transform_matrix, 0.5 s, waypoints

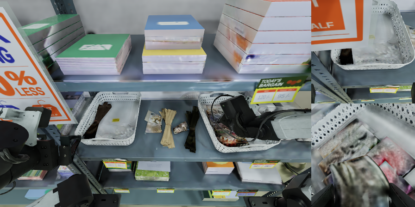R 315 -243 93, 75 -30 -58, -53 -81 -26, 54. L 110 347 235, 83 -3 -55, -3 -100 1, 97. Camera -99 77 550, 75 2 -67, 2 -100 -2
right matrix: 0.390 -0.530 0.753 0.315 -0.508 -0.806 -0.304 -0.243 0.768 -0.264 -0.583 0.093; gripper: 0.054
left matrix: 0.551 -0.027 0.834 0.110 -0.007 -1.000 -0.027 0.347 0.835 0.009 -0.551 0.235; gripper: 0.097

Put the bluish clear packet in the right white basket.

right matrix: 0.448 -0.526 0.723 0.322 -0.507 -0.816 -0.279 -0.251 0.736 -0.241 -0.632 0.050; gripper: 0.048
left matrix: 0.552 -0.027 0.834 0.110 -0.008 -1.000 -0.027 0.347 0.834 0.008 -0.552 0.236; gripper: 0.098
